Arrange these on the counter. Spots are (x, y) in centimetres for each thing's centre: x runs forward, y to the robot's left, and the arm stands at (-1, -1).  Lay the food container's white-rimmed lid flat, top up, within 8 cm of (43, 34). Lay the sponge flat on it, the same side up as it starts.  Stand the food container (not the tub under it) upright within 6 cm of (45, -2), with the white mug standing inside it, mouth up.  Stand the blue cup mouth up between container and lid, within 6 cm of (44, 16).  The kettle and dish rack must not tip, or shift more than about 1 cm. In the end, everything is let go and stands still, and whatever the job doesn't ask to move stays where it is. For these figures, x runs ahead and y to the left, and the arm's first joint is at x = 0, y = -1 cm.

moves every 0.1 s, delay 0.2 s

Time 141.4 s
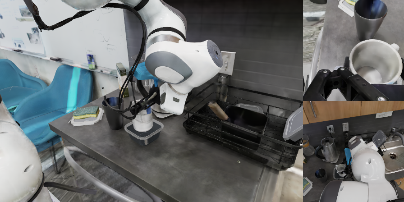C527 R480592410440564549564501577077e434481328

R502496520505498505490
R502496520505498505490
R502496519505498505490
R503499516503499504490
R504502511
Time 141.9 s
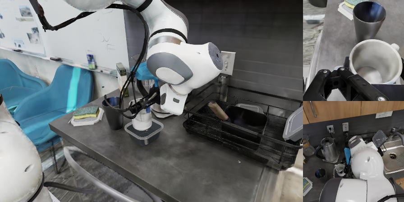C527 R480591412438561550563500578077e435481330

R503504505
R501502501
hold
R499498498
R498497499
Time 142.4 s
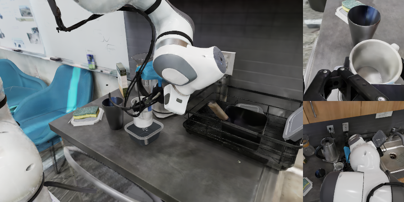C527 R481592416436558550562501579077e439482334

R498497499
R498497499
R497511499
R497523499
R497532499
R498532499
R499533499
R500531500
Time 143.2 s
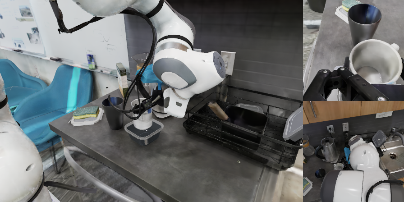C527 R481594416436558551562500578077e440482334

R500528501
R499526501
R499523500
R499521500
R499520500
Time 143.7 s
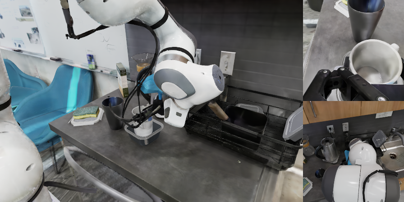C527 R481602416436557551562500578077e444484339

R499520500
R499520500
R499517500
R499515500
R499512500
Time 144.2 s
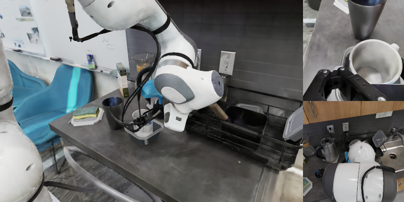C527 R481606416436557551562500578077e446485341

R499510500
R499510500
R499509500
R499509500
R499506499
